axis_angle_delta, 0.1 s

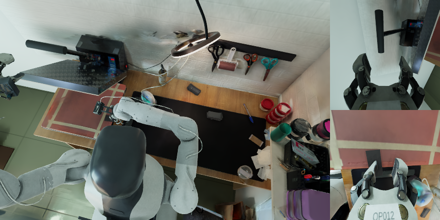R 346 251 126, 14 54 -83, 99 -1 17, 43. L 269 486 605, 92 -31 -23, -25 -1 -97, 83. Camera -55 -176 1234, 41 11 -91, 25 -97 0

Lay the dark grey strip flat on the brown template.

right position: 0.0 -0.2 0.4; rotation: -0.74 0.02 0.67 0.6; gripper: 4.3
left position: 0.0 0.0 0.0; rotation: 0.40 0.61 -0.68 0.1; gripper: 8.4
